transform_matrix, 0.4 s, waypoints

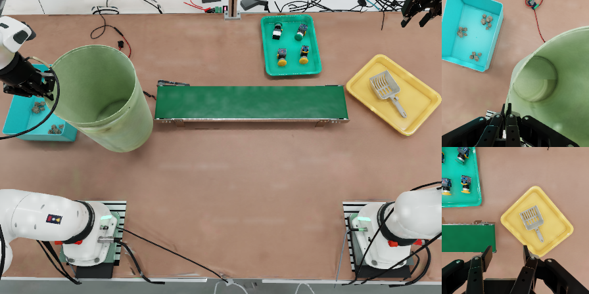R 583 -559 367, -7 1 -100, 0 -100 -1, 55. L 317 522 397, 1 0 -100, 28 -96 0, 4. Camera -47 29 1034, 32 2 -95, 0 -100 -2
right matrix: 0.997 0.000 -0.075 0.583 0.000 -1.000 0.009 -0.559 -0.075 -0.009 -0.997 0.367; gripper: 0.055
left matrix: 0.960 0.279 0.009 0.317 0.279 -0.960 0.002 0.522 0.010 0.000 -1.000 0.397; gripper: 0.004

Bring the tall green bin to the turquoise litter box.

right matrix: 0.958 0.233 -0.167 0.547 0.229 -0.973 -0.042 -0.624 -0.172 0.002 -0.985 0.222
left matrix: 0.955 0.295 0.004 0.351 0.295 -0.955 0.003 0.612 0.005 -0.001 -1.000 0.333; gripper: 0.000
